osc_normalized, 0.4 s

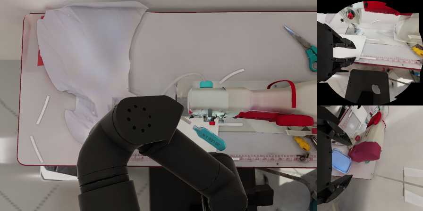R 262 -441 204, 74 32 -59, 38 -92 -2, 108. L 186 48 51, 38 -4 -92, -92 -9 -37, 35. Camera 301 194 850, 7 3 -100, 1 -100 -3

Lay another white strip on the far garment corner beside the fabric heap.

[0.000, 0.000, 0.000, 0.000, 0.000, 0.000, -1.00, 0.017, 0.109, 0.013, -0.039, 0.022, 0.050, 0.34]
